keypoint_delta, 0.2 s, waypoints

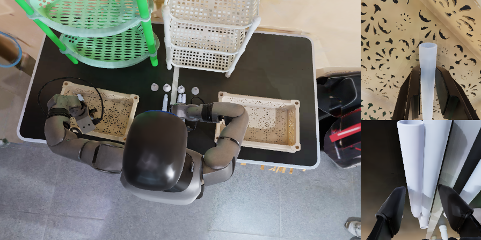R 13 905 262, 3 97 24, -99 0 12, 43. L -362 905 234, 2 100 -2, -89 1 -45, 16. Camera 920, 2 97 24, 100 -2 0

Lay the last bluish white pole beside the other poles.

R500500500504500499495500501 L495496500513500509483501496
